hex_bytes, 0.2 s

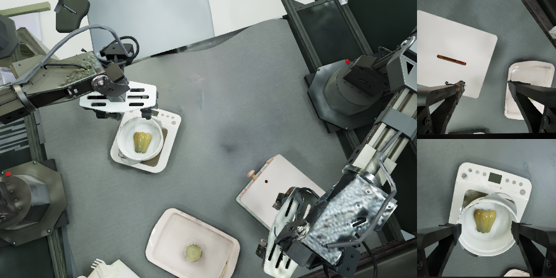R -180 599 188, 0 100 0, 100 0 -2, 60. L 126 573 -53, -1 100 0, -42 -1 -91, 60. Camera 756, -1 98 21, 100 1 0

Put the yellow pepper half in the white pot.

7E980781380D7FA8140C78008008008008008000D6
